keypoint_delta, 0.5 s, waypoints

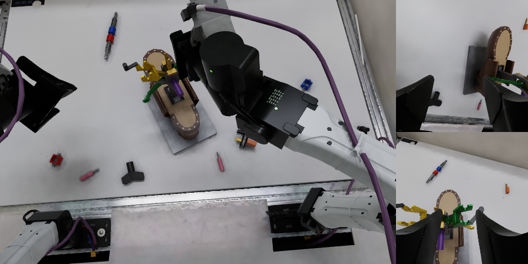R -22 482 353, -41 21 89, 91 1 42, 48. L -308 581 285, 7 71 70, 69 -54 48, 71. Camera 804, -1 94 33, 100 1 0

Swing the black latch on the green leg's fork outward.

R529505510507497506500496500 L500500500503498502497503498
